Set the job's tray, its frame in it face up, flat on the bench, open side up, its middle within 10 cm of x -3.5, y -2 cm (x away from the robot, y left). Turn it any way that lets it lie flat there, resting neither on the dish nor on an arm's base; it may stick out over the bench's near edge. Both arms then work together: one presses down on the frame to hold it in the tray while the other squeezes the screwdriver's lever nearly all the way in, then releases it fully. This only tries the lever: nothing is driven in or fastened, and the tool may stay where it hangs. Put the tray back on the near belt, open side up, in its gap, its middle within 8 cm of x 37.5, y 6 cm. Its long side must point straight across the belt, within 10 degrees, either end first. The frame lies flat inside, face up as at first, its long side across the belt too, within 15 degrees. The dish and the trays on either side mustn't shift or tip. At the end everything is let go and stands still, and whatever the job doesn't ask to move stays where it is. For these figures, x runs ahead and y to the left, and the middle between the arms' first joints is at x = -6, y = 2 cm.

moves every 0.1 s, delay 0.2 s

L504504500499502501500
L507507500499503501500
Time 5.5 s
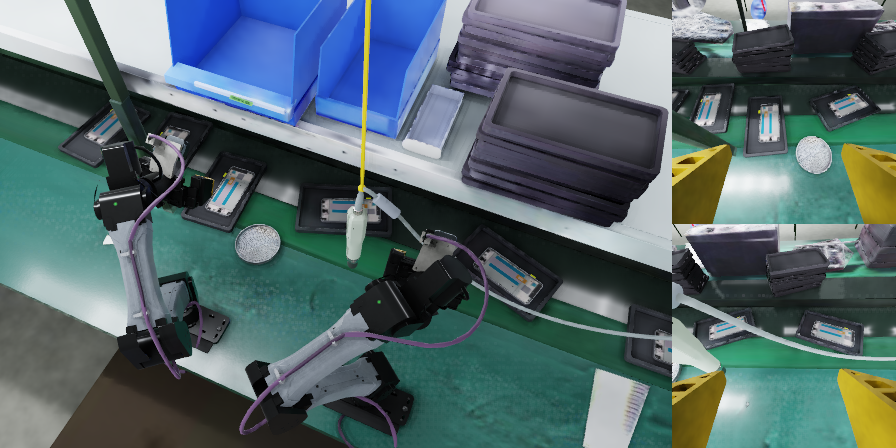C556 R544715371529555578593502464093 L421714424535555576591499459093

L517516500498507503500
L523522501498509504500
L528524502499510505492
L526522505500508506492
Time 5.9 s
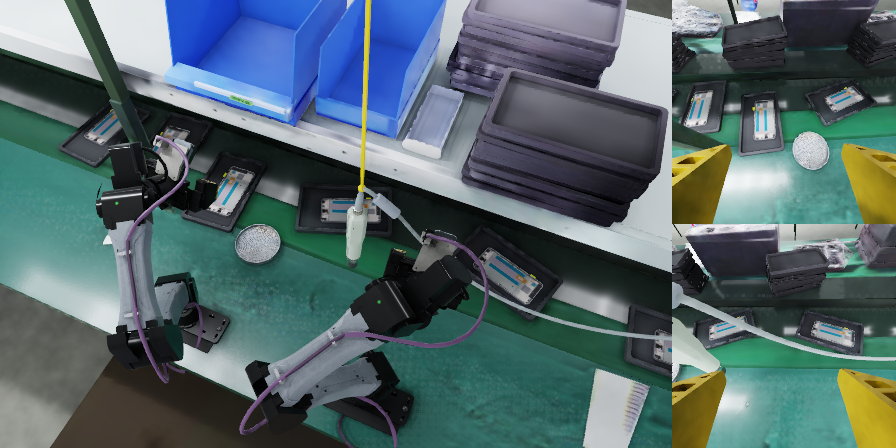C556 R544715371529555578593502464093 L428722423542561567585499448092

L521517508501506505495
L521516510502505505494
L524519511501506505494
L530522511500509505500
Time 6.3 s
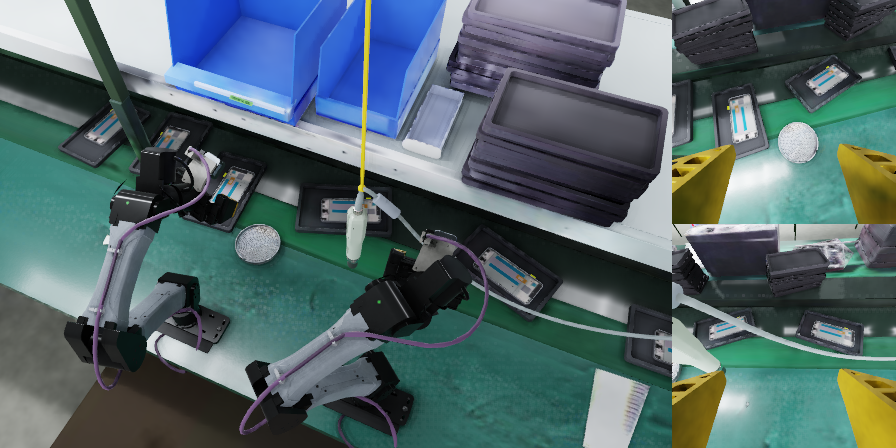C556 R544715371529555578593502464093 L437730422547566559577502437082

L531523512500509505494
L532521513500509505494
L533520512501510505500
L535520512501511504495
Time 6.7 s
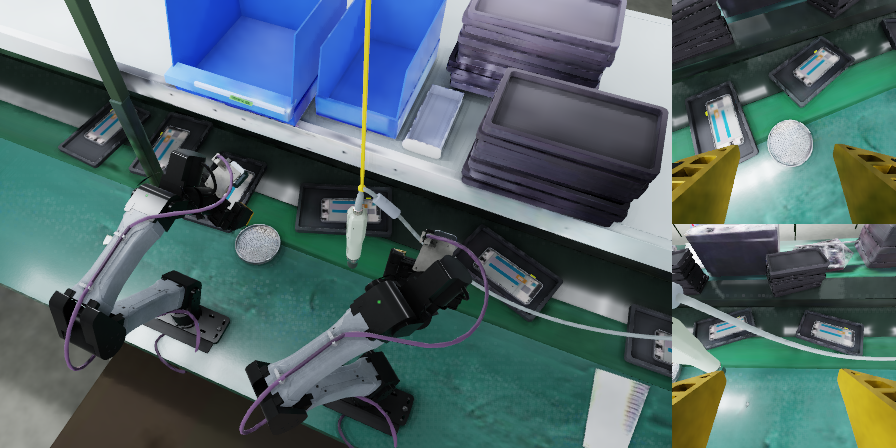C556 R544715371529555578593502464093 L446739422549572549568503427076

L535520511501511504495
L536519510502512504500
L537518510502513504494
L538519510502515504494
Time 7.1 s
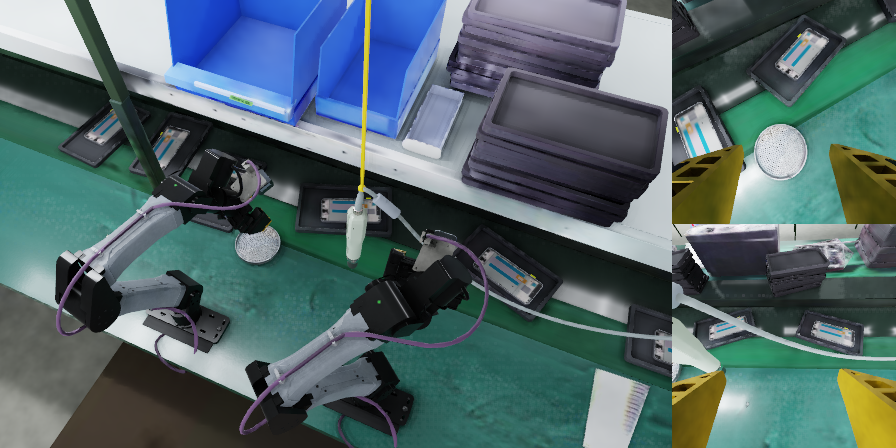C556 R544715371529555578593502464093 L457749424549579537558502418071

L537517510502515504500
L540516510502516504494
L543512511503517503494
L545505513504517501500
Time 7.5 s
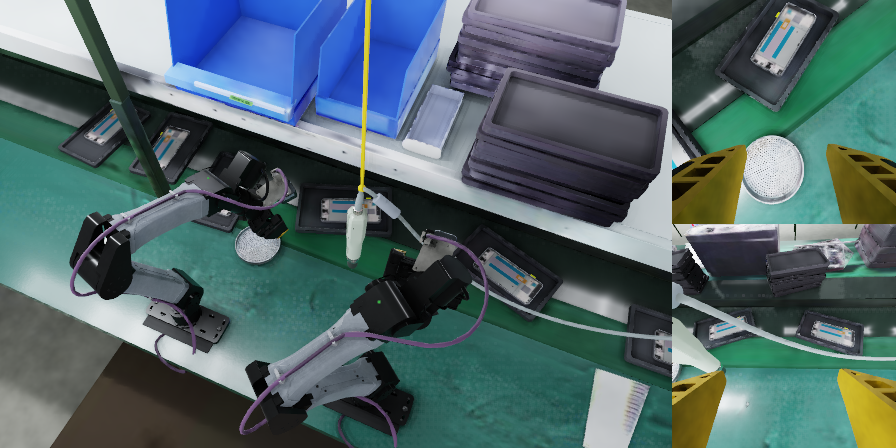C556 R544715371529555578593502464093 L466761425545586525546502411064

L546504514504518501495
L547506512502519501495
L546507509501519501500
L546510507500519501494
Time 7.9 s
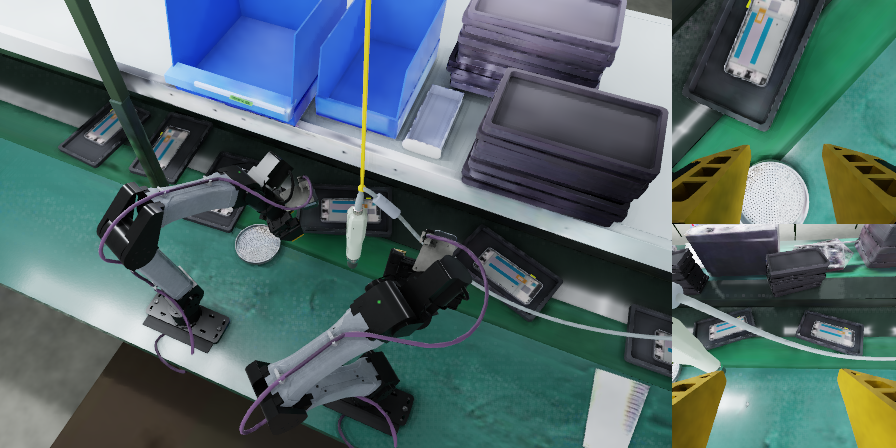C556 R544715371529555578593502464093 L479768429542589516530503405057

L546510505499519502494
L544510505499519502500
L531505501499515501500
L524505497497513501495
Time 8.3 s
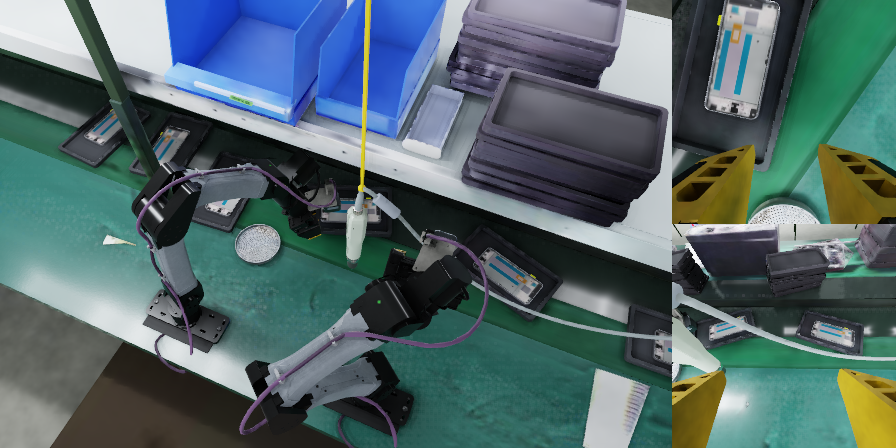C556 R544715371529555578593502464093 L490773432540591510516503401051

L520505495496512502495
L522506495496512503500
L519507493496511503500
L515506492495510503500
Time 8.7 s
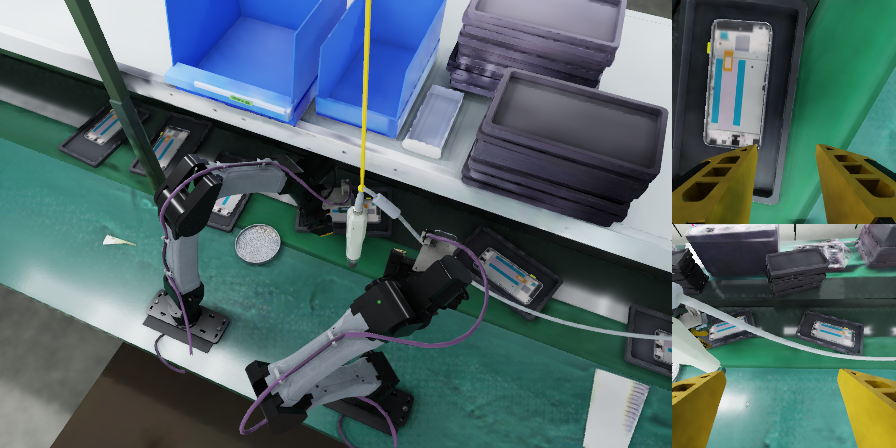C556 R544715371529555578593502464093 L497776434539592506507504400047

L512504492495509502500
L511504492495508502500
L510504491495508502500
L510505491495508502500
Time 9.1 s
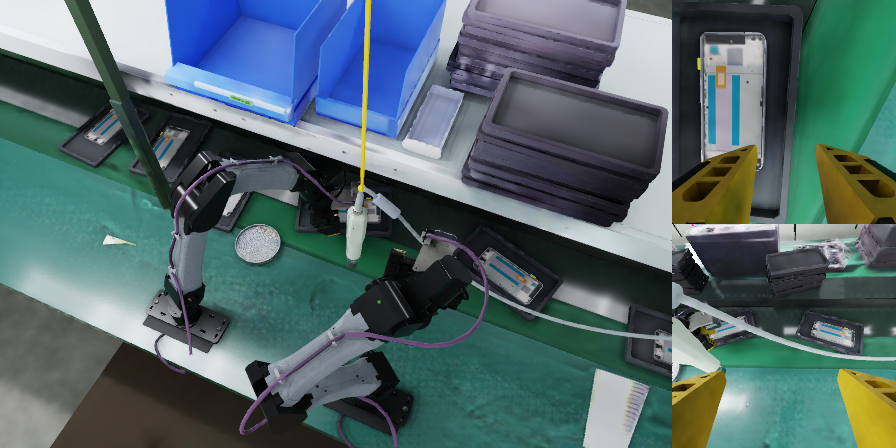C556 R544715371529555578593502464093 L501778435537593503501503400047

L511504491495508502500
L508503491496506502500
L506502490496505502500
L504501490496505501500
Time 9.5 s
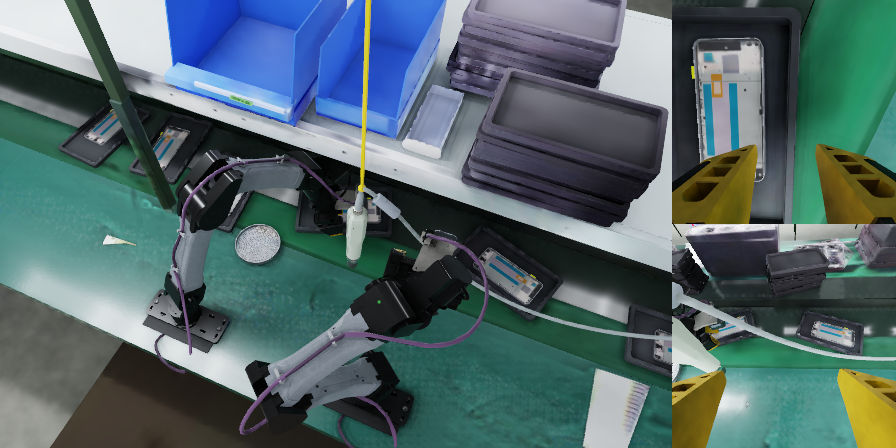C556 R544715371529555578593502464093 L503779435536593502498503400047

L504501491496504501500
L503501492496504501500
L503501491496504501500
L503500492496503501500
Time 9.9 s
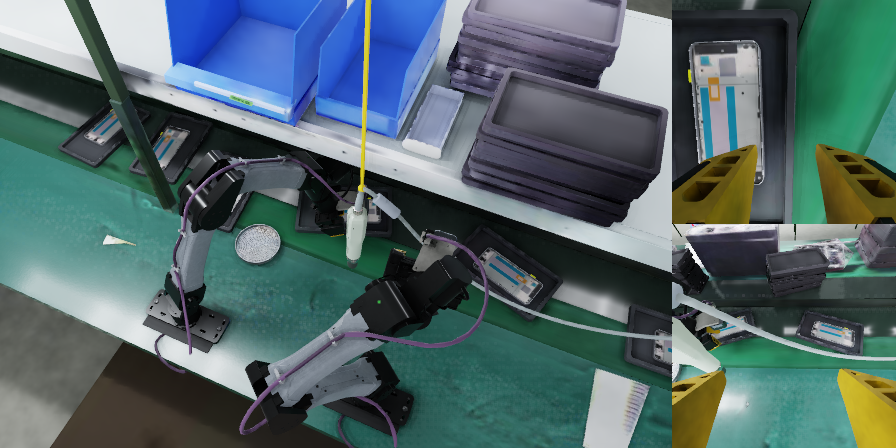C556 R544716371529555578593502464093 L503779435535594500496502400047

L502500493497502500500
L500500496
hold
hold
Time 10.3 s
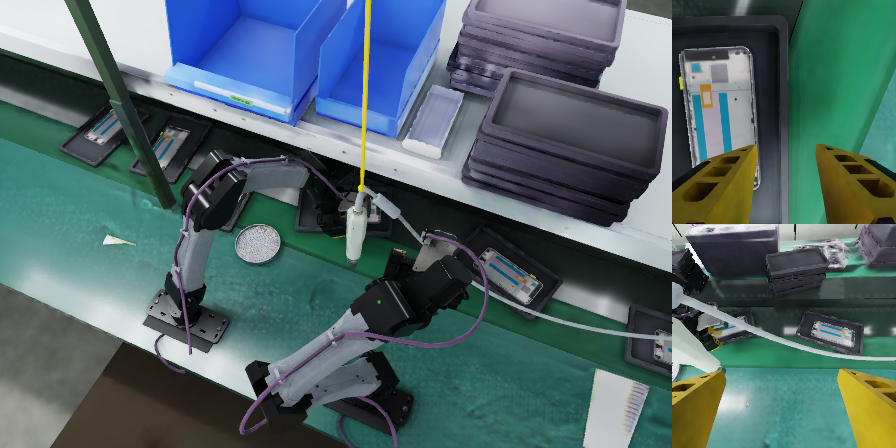C556 R544716371529555578593502464093 L504779433535594497494499400047

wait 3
L503502501
L507503501500501500500
L507512501
L506519501
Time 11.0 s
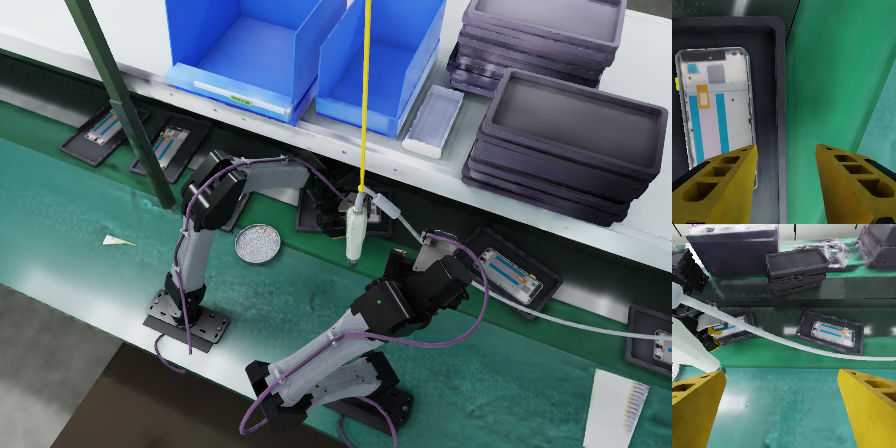C556 R544716371529555578593502464093 L504779433535594496494498400047

L504519500
L505517501
L504516501
L503515500
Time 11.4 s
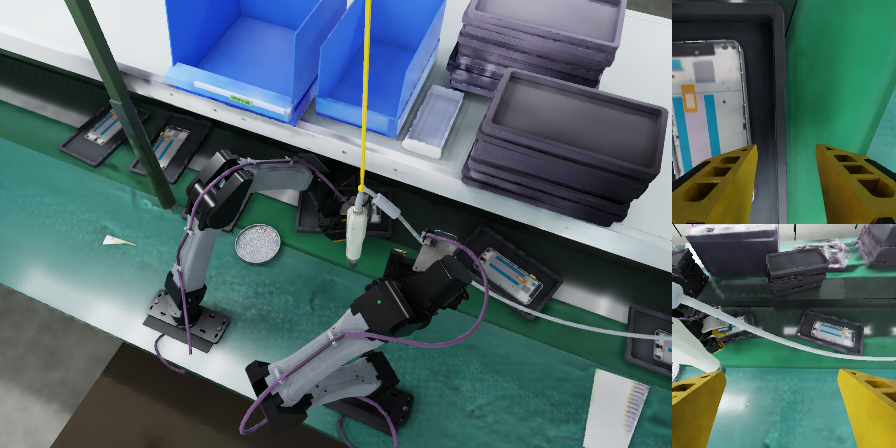C556 R544716371529555578593502464093 L505784433534594495493497400047

L503514500
L502512500
L503510500
L502509499
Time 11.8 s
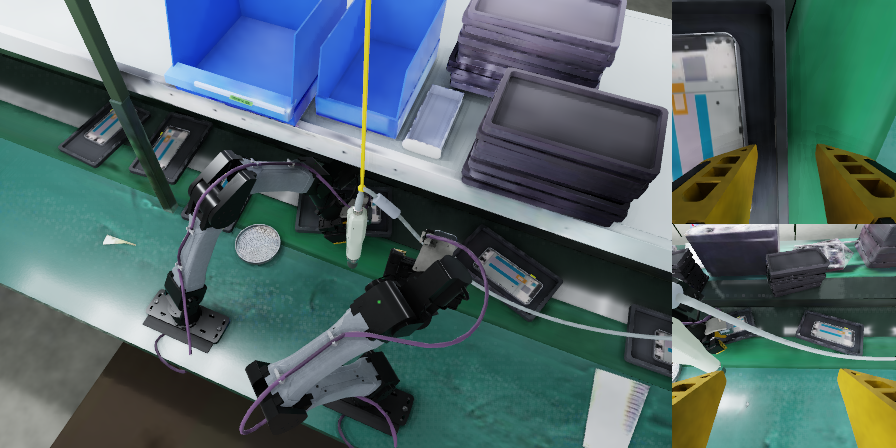C556 R544716371529555578593502464093 L505786433534594495493498400047

L502508499501500499476
L501508499501500500476
L501507499501500500488
L501507499
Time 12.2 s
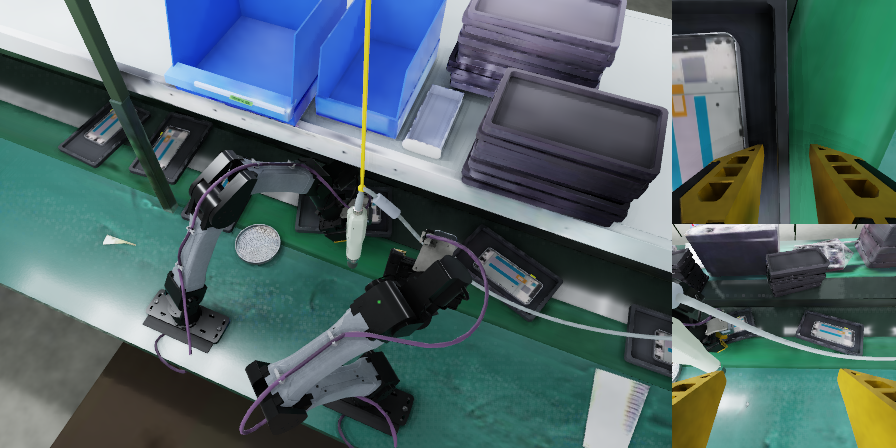C556 R544716371529555578593502464093 L505787433535594496493498400024

L500506500
L500505499
L499504499500500501487
L499503499500500501487
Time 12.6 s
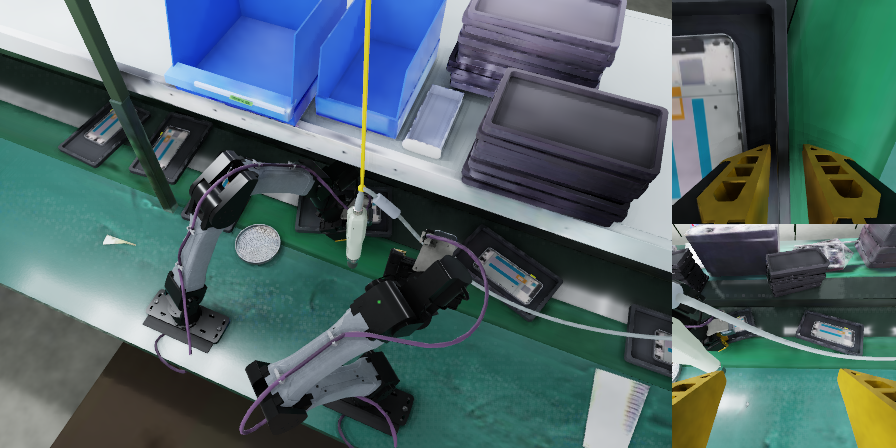C556 R544716371529555578593502464093 L506788433535593496493499400024

L498503497499500501492
L497503496
L497503496
L497503496
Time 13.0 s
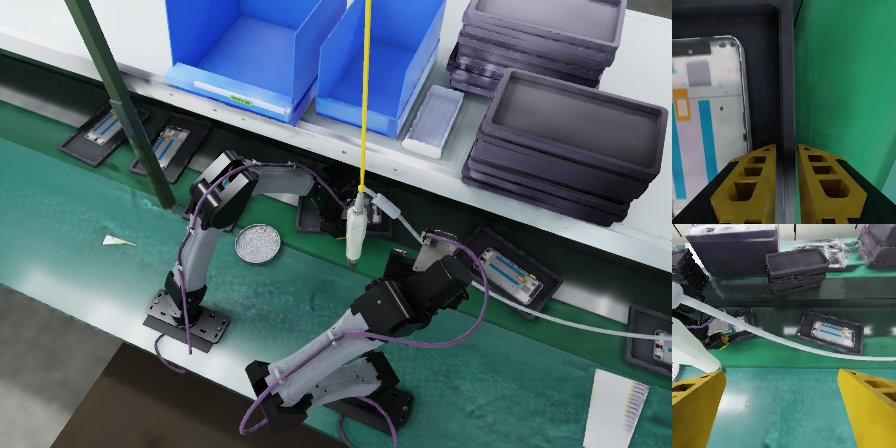C556 R544716371529555578593502464093 L506788434536593498493500400014

L497498496498500502487
L497493496
L498481497
L498469497
L498464497
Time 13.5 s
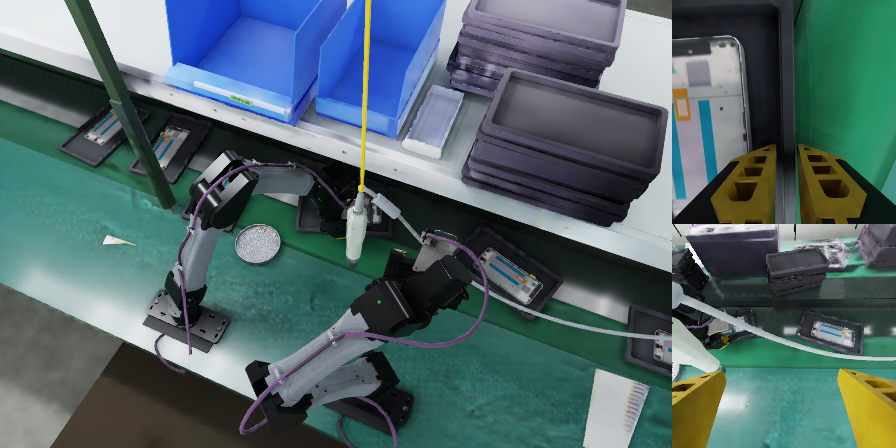C556 R544716371529555578593502464093 L506787434536593497493500400014

L498462498
L500466500
L501468502502499497490
L502470503502499496490
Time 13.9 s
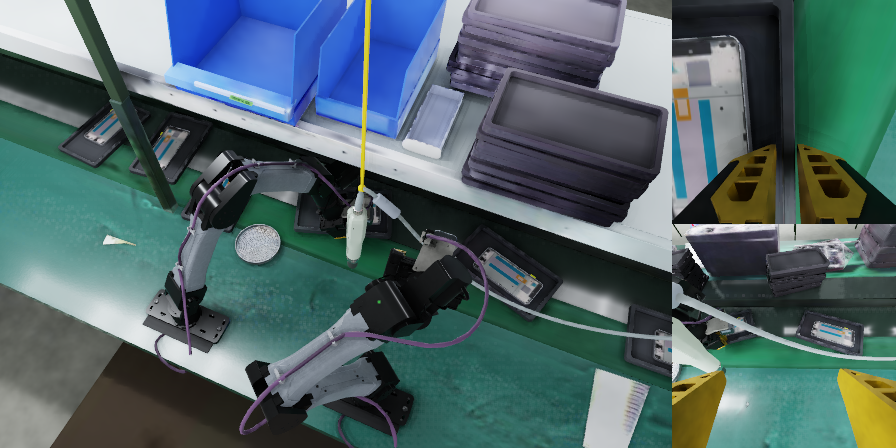C556 R544716371529555578593502464093 L505785432532595494492497400014

L502470504502499496490
L502470504502499496490
L502470504502499496490
L503472505503499496490
L507475507504499495490
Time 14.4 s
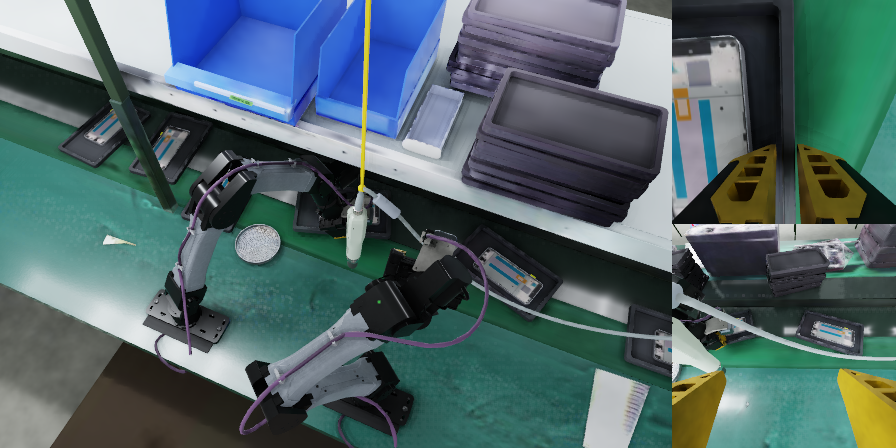C556 R544716371529555578593502464093 L504783431530595493492495400014

L509482509504500494490
L507491507503500496490
L504499505
L502502504
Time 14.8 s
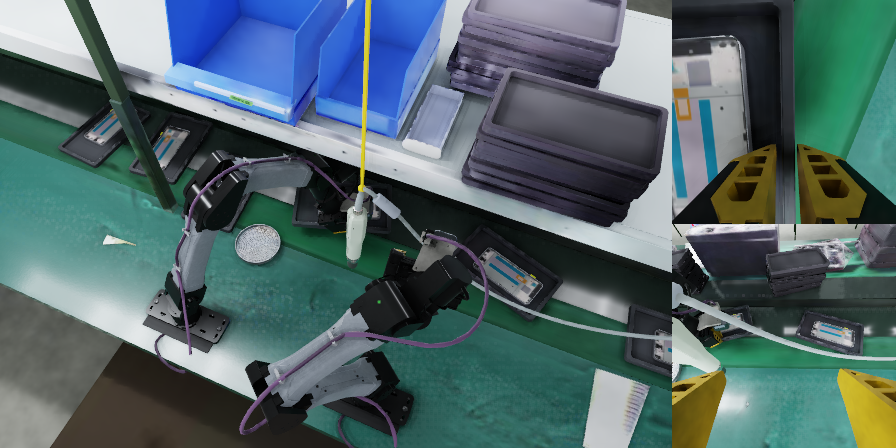C556 R544716371529555578593502464093 L505777432533594495492498400014

L502502504
L503502504
L503502503
L503502502
L502502502
L501502501
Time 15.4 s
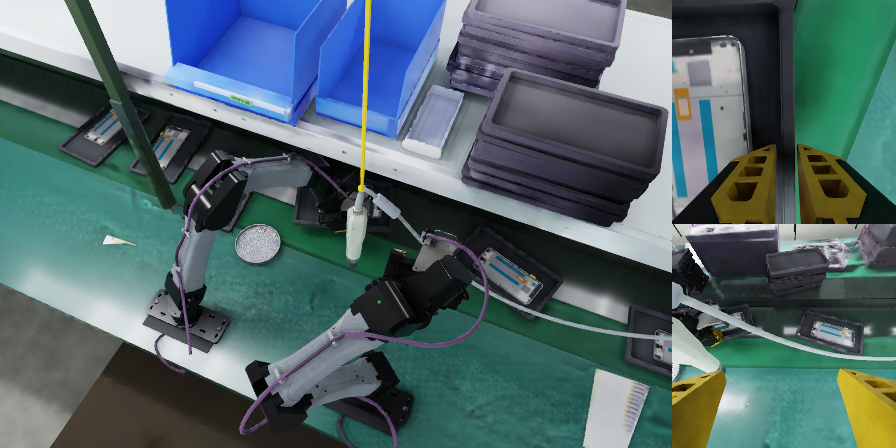C556 R544716371529555578593502464093 L506777432535594496492499400014

L500503501
L500503500
L499503500
L499503500
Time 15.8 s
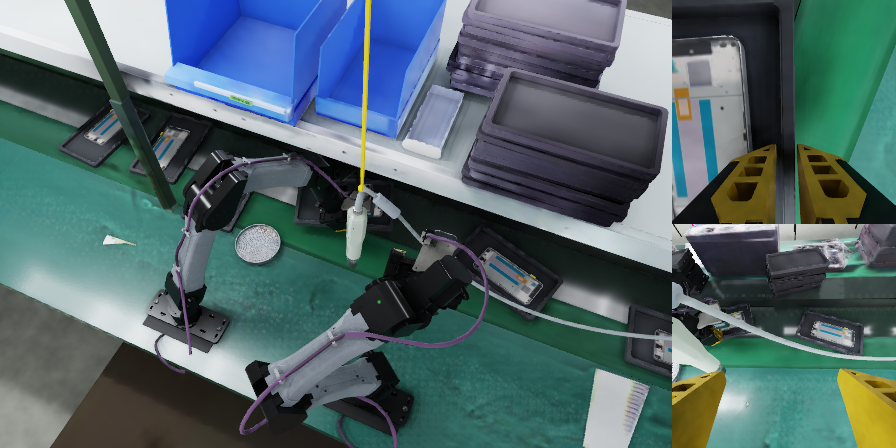C556 R544716371529555578593502464093 L506777432535594496492499400014

L499503499
L499503499
L499503500
L499503500
L493502496499502501490
L487502493499504501490
L473502486499509501490
L461501480499513501490
L462494482500513499490
L464487483502515497490
L464487479501518497490
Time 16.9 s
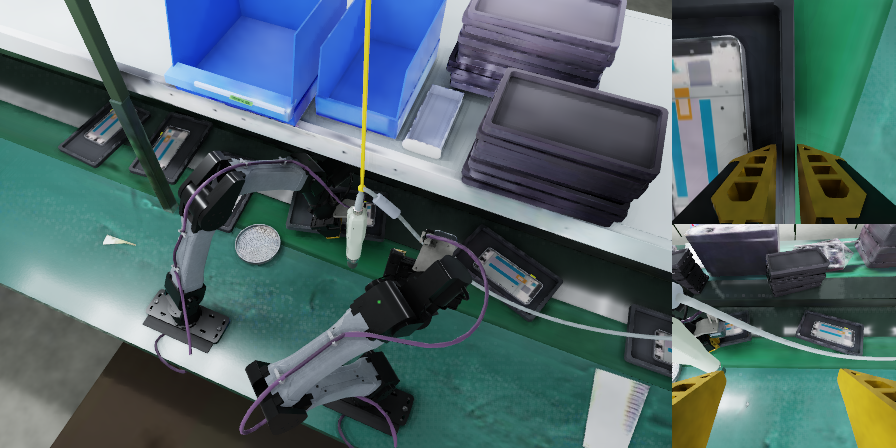C556 R544716371529555578593502464093 L498780428532595491484496401014

L462492476500519498490
L459495473499521499490
L455496469498522500490
L460496470498520501490
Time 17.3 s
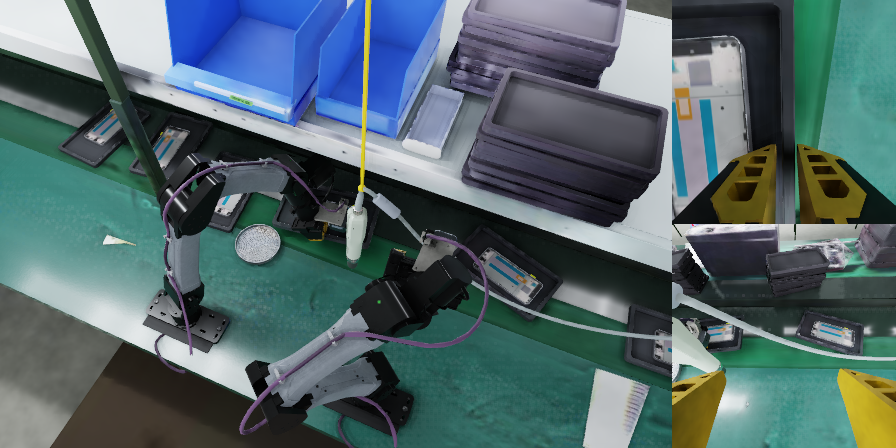C556 R544716371529555578593502464093 L489778424534594489469500405014

L459496466497522501490
L459497463497524501490
L463499466496520502490
L462499463496522502490
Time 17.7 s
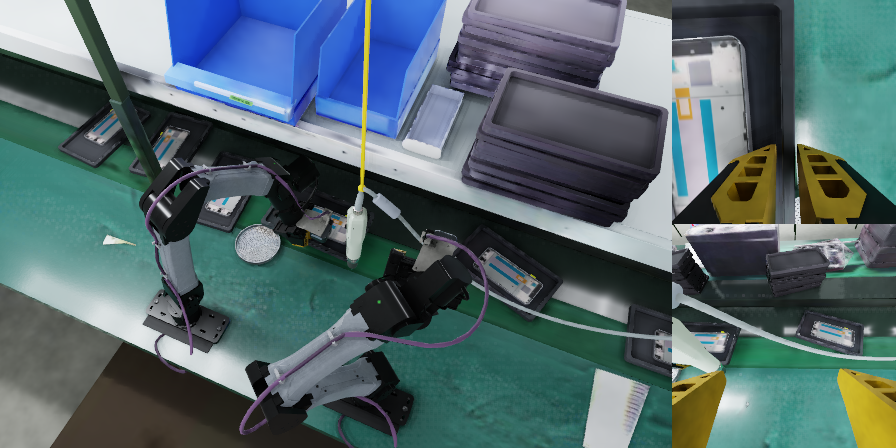C556 R544716371529555578593502464093 L479777418532594485451503413014

L461498460496524502490
L466499465495519502490
L464498461494520503490
L464499459494522503490
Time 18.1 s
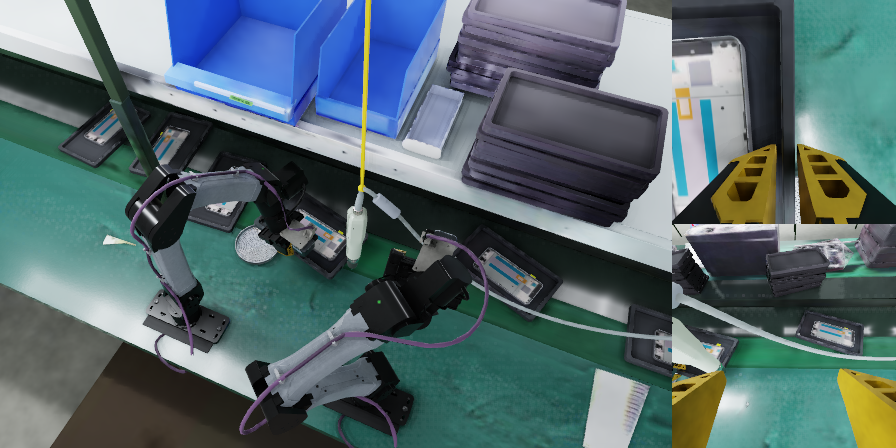C556 R544716371529555578593502464093 L471777410528594480434503425014

L460500451494526504490
L459499447494528504490
L461499446494529504490
L462500444493531505490
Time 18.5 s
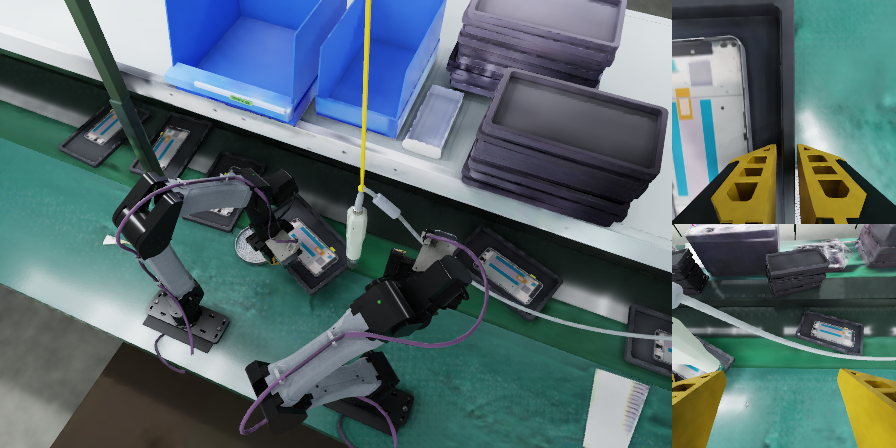C556 R544716371529555578593502464093 L464776403524594476420505440014

L463500444493530506490
L464501445494530507490
L464501445494529507490
L464501446495529508490
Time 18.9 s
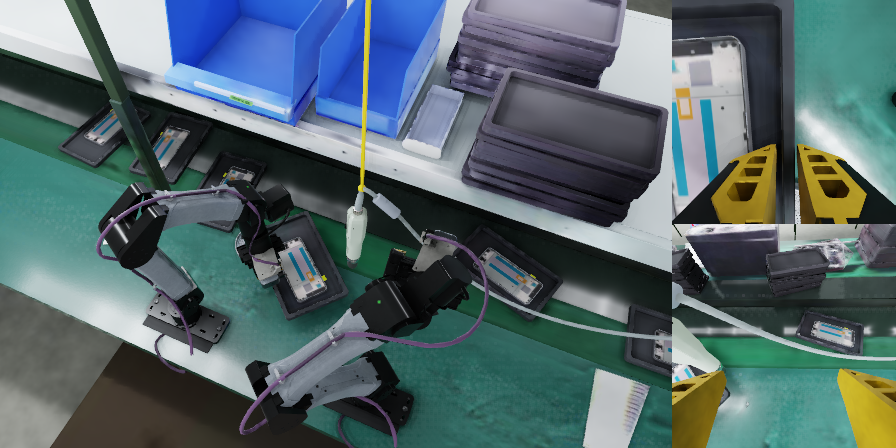C556 R544716371529555578593502464093 L459776388515594470405506470014

L465503448495528509490
L466503449496527509490
L467504452497526510490
L467504455497524510490
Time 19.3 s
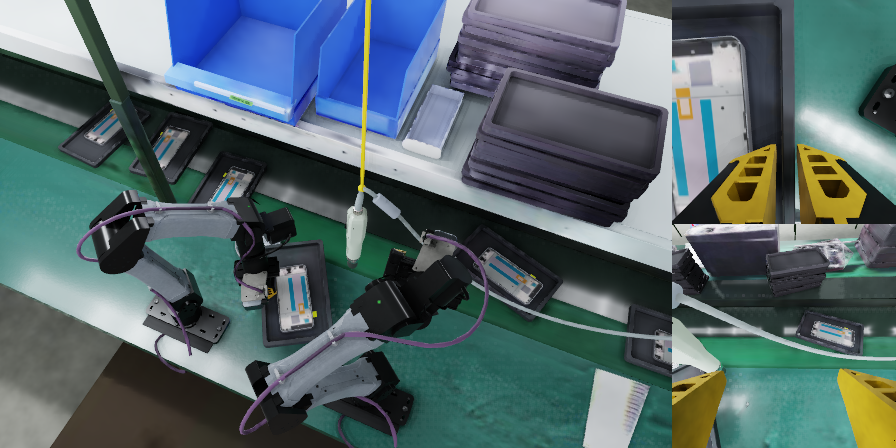C556 R544716371529555578593502464093 L456776374506594466400506500014

L469505459498522510490
L471505463499520510490
L474508470499516509490
L477512476500512509490
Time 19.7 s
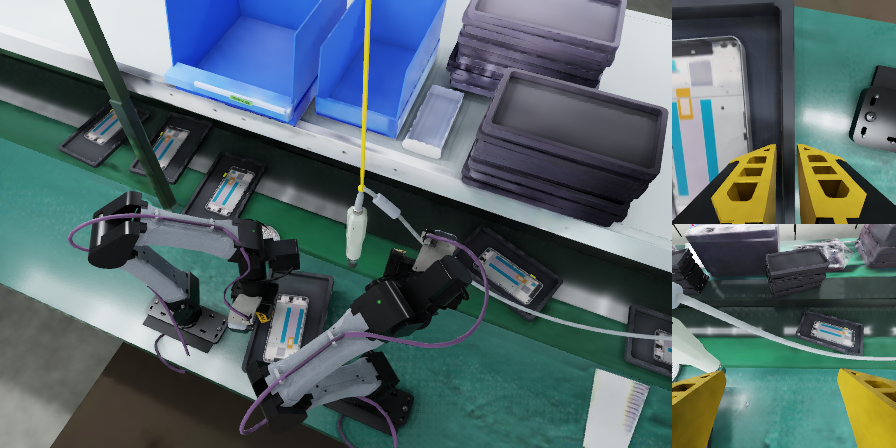C556 R544716371529555578593502464093 L454776362497594466403506525014

L479520486500506509490
L481526491500503509490
L482528497500500508490
L484526498500499507490
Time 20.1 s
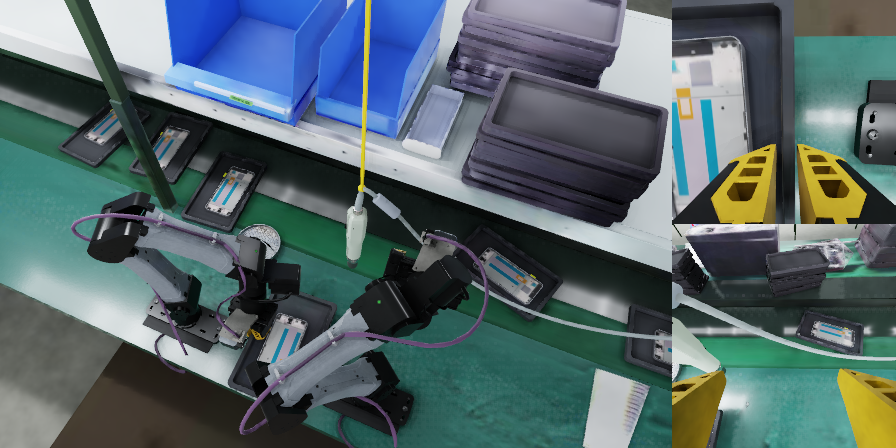C556 R544716371529555578593502464093 L452780356491594466407504536014

L485521498500499506490
L485516498500499506490
L485511499500500506490
L483507499500500507490
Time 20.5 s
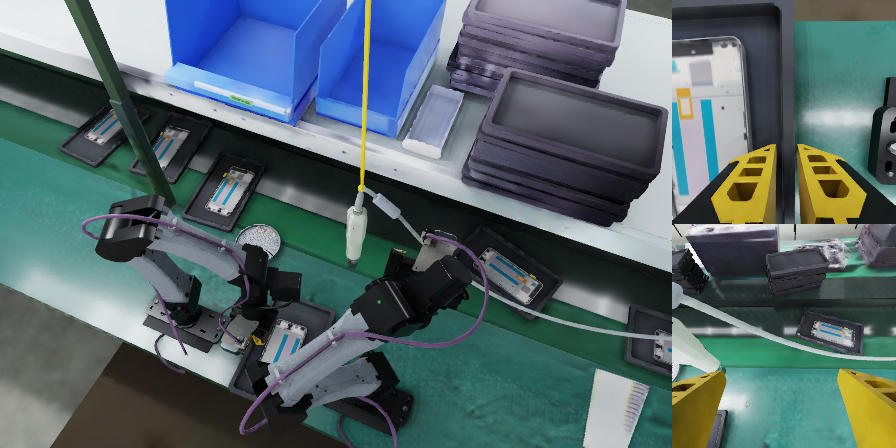C556 R544716371529555578593502464093 L452786356491594467407504536014

L481505499500500508490
L480504499500500508490
L480503499500500508490
L480502499500500508490
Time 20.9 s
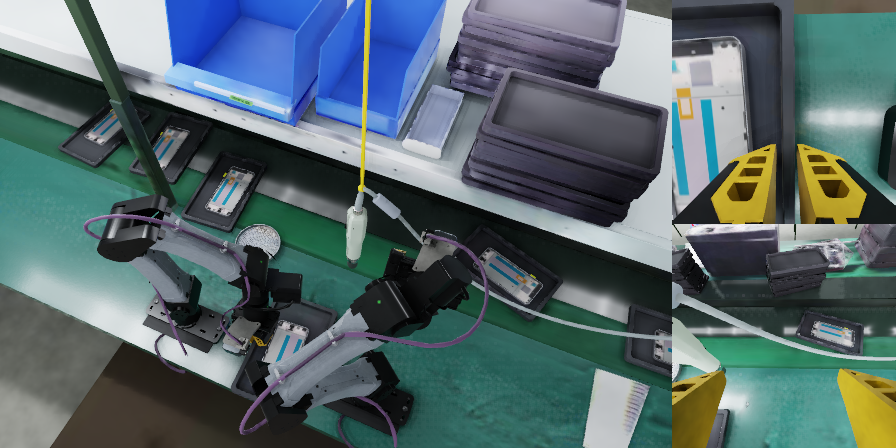C556 R544716371529555578593502464093 L453787356492594466407505536014

L480502499500500508515
L480502499500500508515
L480502499500500508512
L480502499500500508500
L481502499500500508500
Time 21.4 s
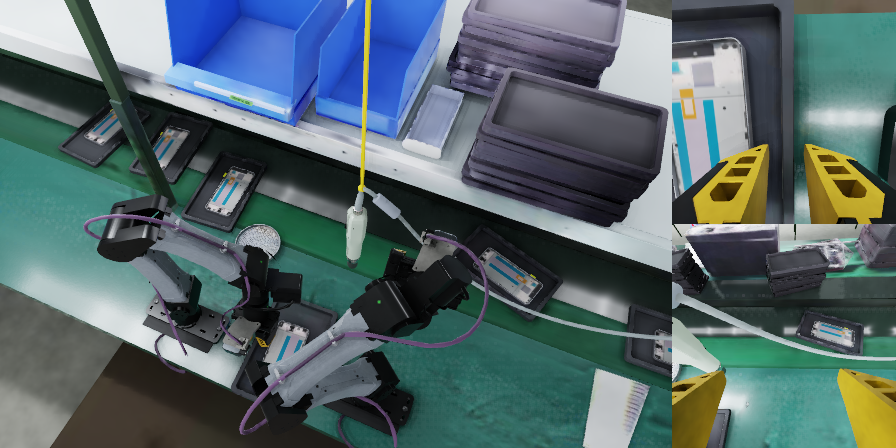C556 R544716371529555578593502464093 L453787356492594466407505536027

L482501500500499508500
L485496500500499506500
L488491500500499505500
L489482500500499505500
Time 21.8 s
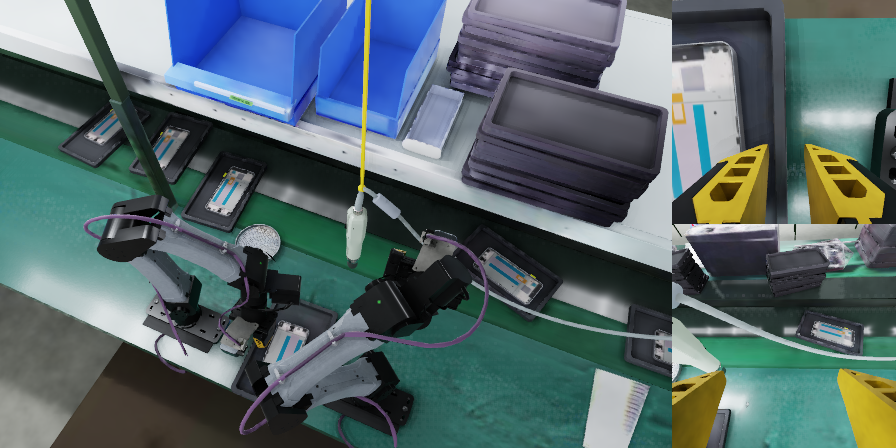C556 R544716371529555578593502464093 L451787356489594467407502537027

L492475500500500504500
L496474500
L501475499
L502483499
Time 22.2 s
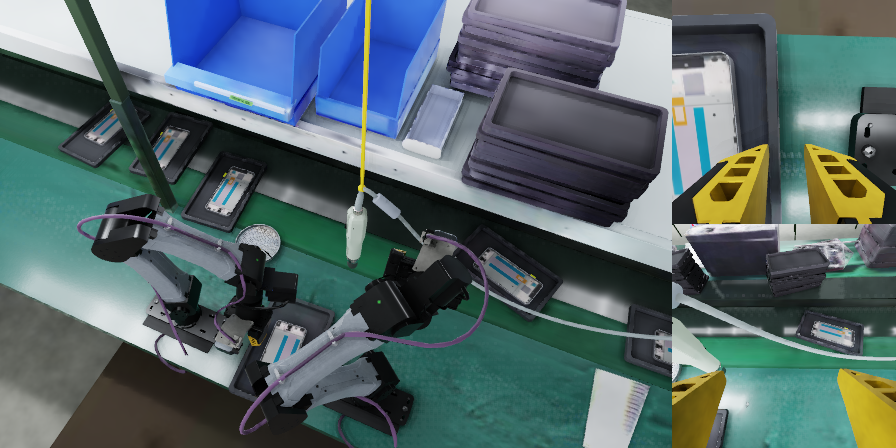C556 R544716371529555578593502464093 L448782356485593467407498536027

L503489499
L504492500
L506493500
L508493499
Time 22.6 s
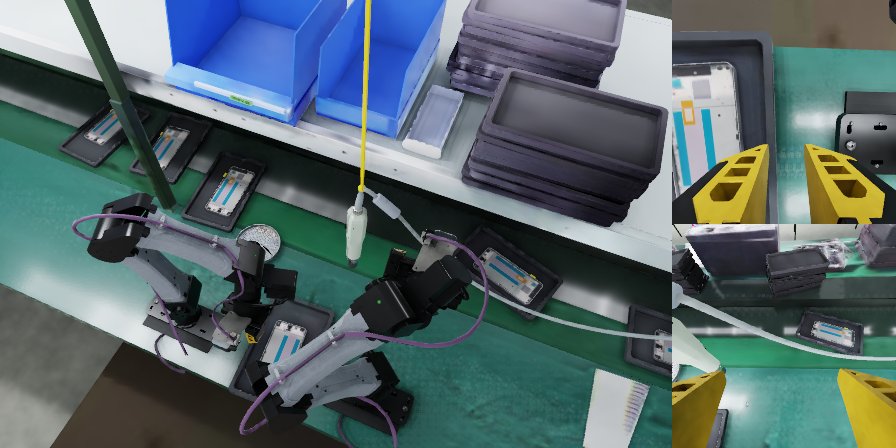C556 R544716371529555578593502464093 L446780356483593467407496536027

L508493499500499497500
L508494500
L504497500
L502499500
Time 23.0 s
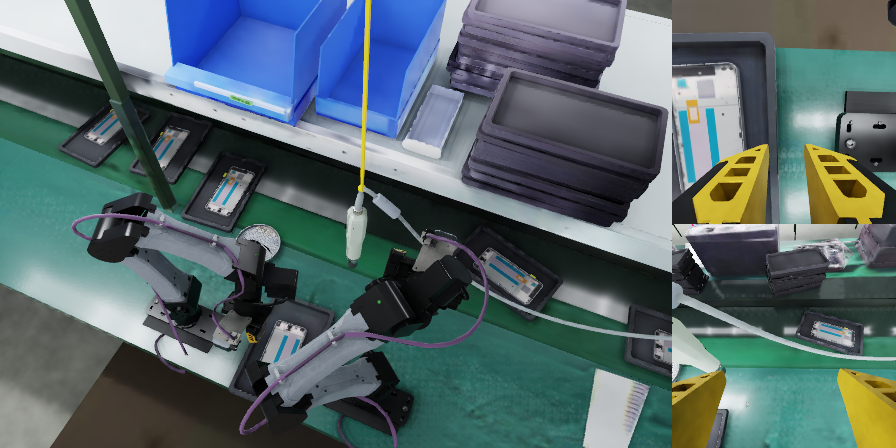C556 R544716371529555578593502464093 L448778356485593467407498536027

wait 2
L503498501499498499500
L505497503498496498500
L510494506497490496500
L513492508496485495500
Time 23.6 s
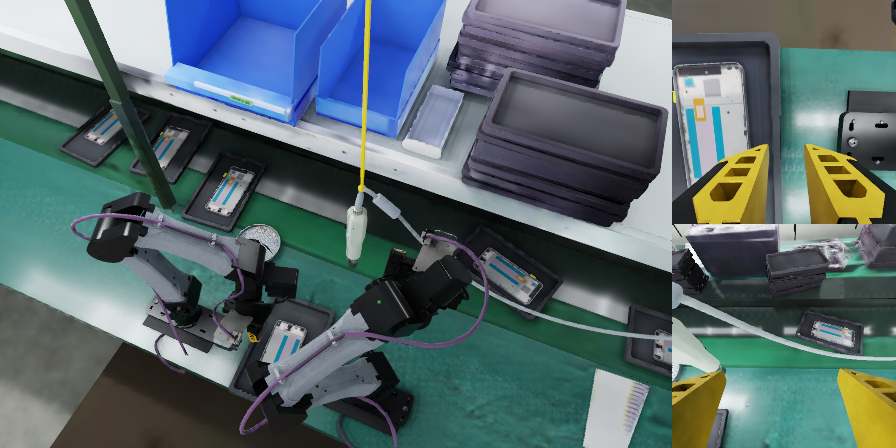C556 R544716371529555578593502464093 L448778356486593466407499536027

L518490511495480493508
L521489512494477492508
L524489513492475491508
L526489513492475490500
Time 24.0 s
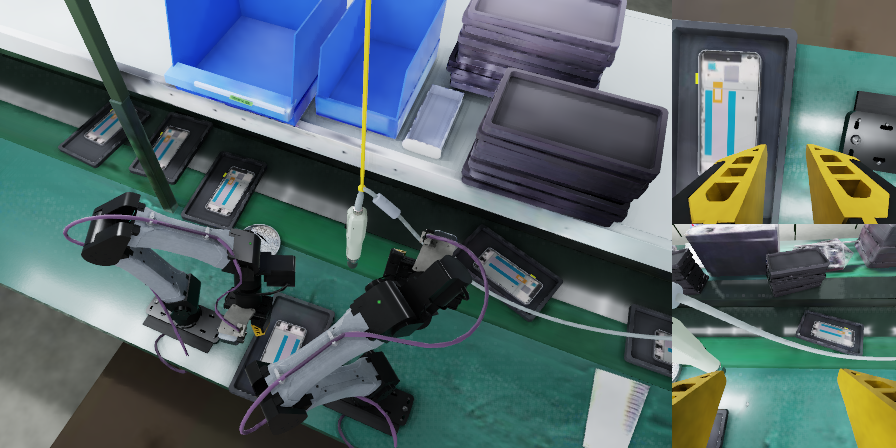C556 R544716371529555578593502464093 L451775359497592461402504518034

R496506500498499500500 L528489513491475489506
R492513499497498500500 L529488513491476488500
R485525498493497501487 L529489514491477488506
R480535496491497501487 L528489514491478488500
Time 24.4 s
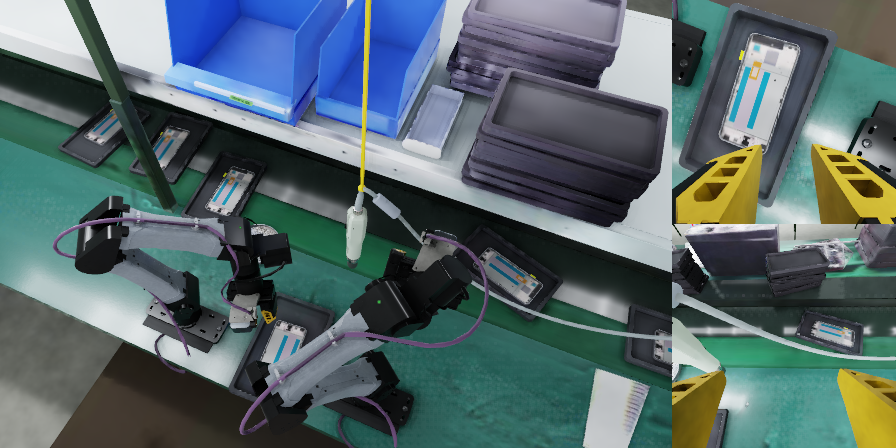C556 R543717371527557578594502466090 L458770364517588456401513489042

R484530496491498501493 L523493511492483490500
R485532493491500502492 L522493511492483490505
R485533493490501502492 L522493512491483490505
R485532493490501502495 L520495512492484490500
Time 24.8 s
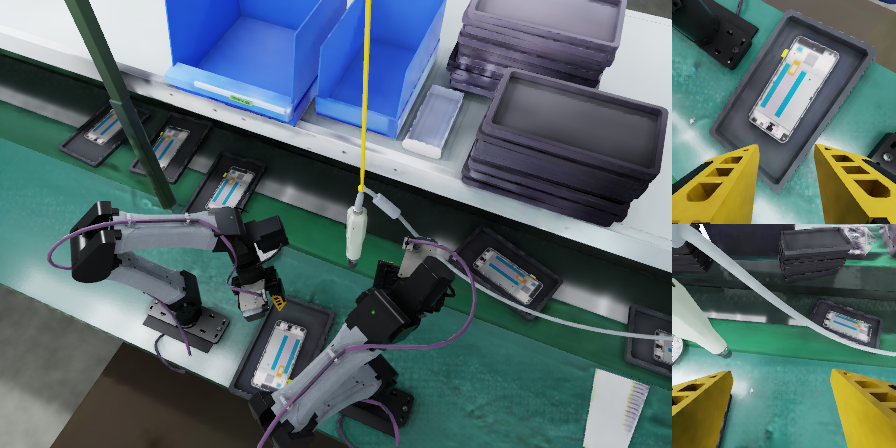C556 R537726371522562575596500472077 L463767367530584454406518471046

R485531491490502501493 L522494514491483489505
R486532489489505501493 L524492516490481488505
R483534489489504501491 L527489520488479487507
R486532488489506501494 L528486521487478485505
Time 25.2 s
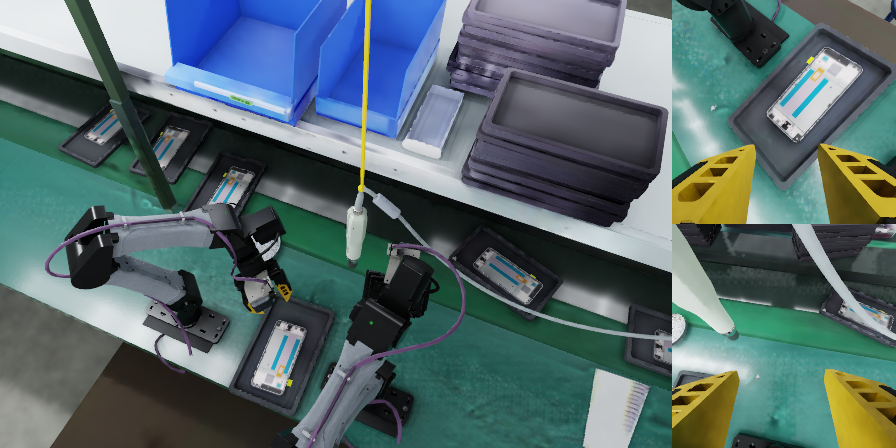C556 R527737370512571570599499484065 L467764371545576454415520451054

R491530486489510501491 L528485522486479484507
R491529485490511500493 L528483523486479484505
R489529485490510500490 L529481525486480483508
R489530485489510499493 L530480527486480482506
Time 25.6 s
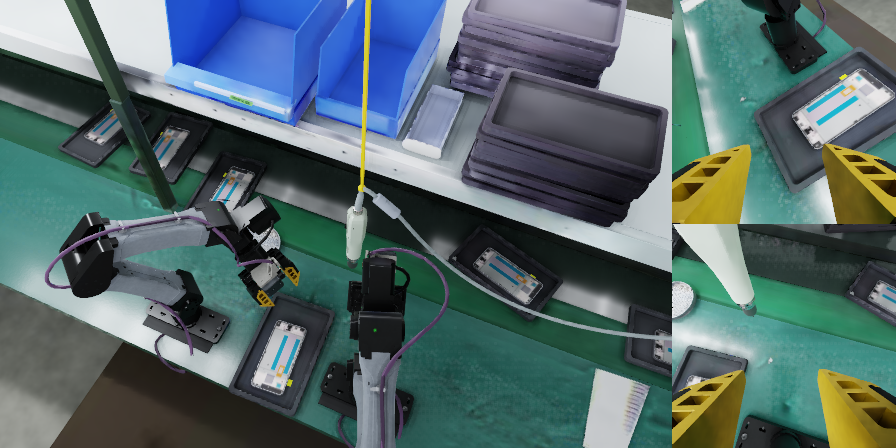C556 R518744368506577563600500491055 L473761376560567456429520432061

R488531486488511498489 L529479527486482481508
R485532486487510497492 L528477528487483481505
R492525488491511497495 L523479523491487483500
R491523488492511497489 L521479523492489483507
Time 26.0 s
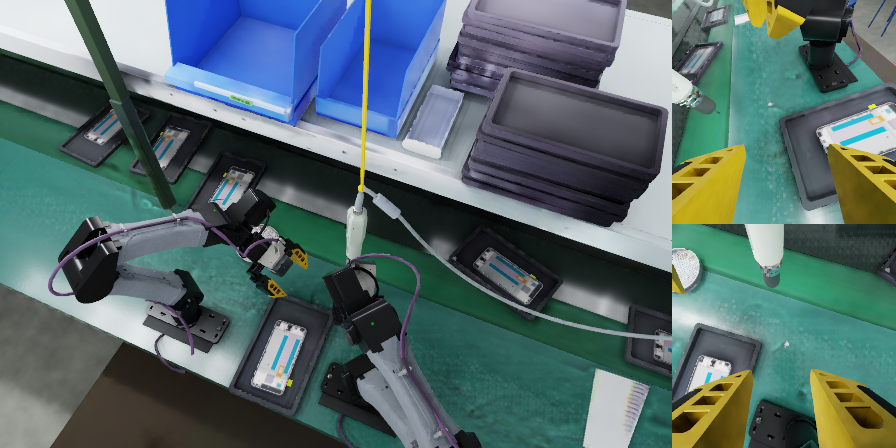C556 R507754364502586552600500497041 L480756383577551462449514415071

R487522488493509497489 L519481523493490484507
R481525487491505497495 L519481525493490484500
R479525487491504497489 L518482525493491485505
R475523488492504499489 L517482525493491485505
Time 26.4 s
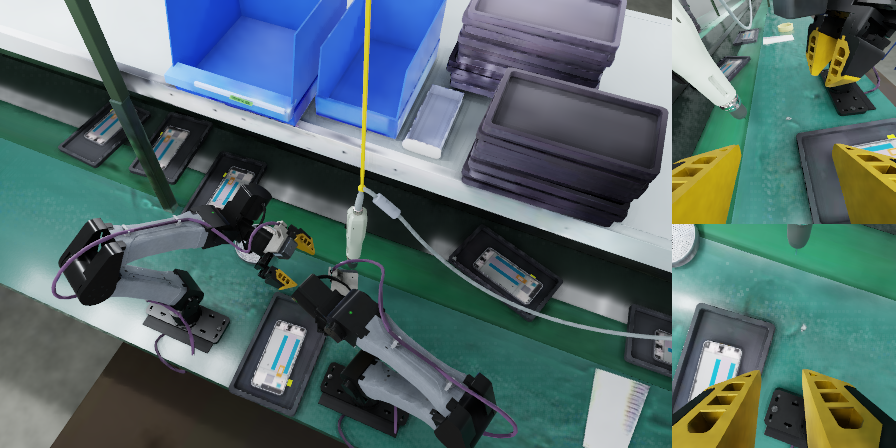C556 R500761360503591542600498496029 L484751389585539466459509409078

R468522487491502501494 L516481525494492485500
R476517490493502501500 L512484519497494487500
R475516489493502502490 L511484519498494487506
R471516487492501502490 L510483520498494486506
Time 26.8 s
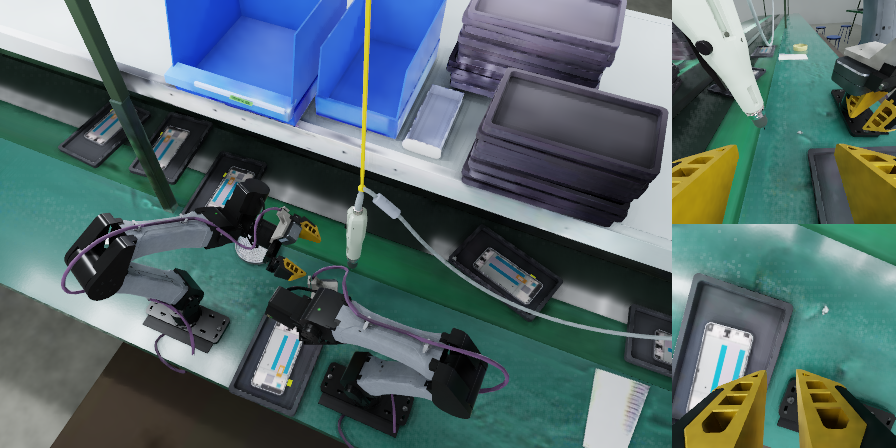C556 R490767357504594534600496497018 L488748394591529469467503406082

R465517484491499502494 L511484523497493486500
R472513487493500501500 L508486520499494488500
R472508489494500503494 L507484518501495488506
R473503491495500504494 L506484517501496488506
